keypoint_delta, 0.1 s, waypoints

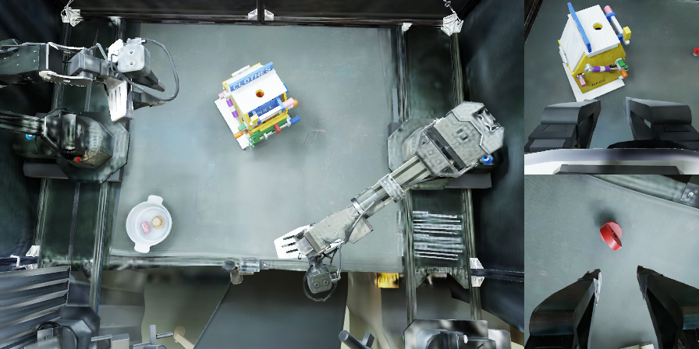R 107 944 19, -1 100 -1, -97 -1 -24, 30. L -205 734 311, 66 75 6, 10 -1 -99, 22. Camera 1064, 1 98 19, 100 -1 0

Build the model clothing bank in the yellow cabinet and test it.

R502507500504500508500500491 L504502501498502504499503495
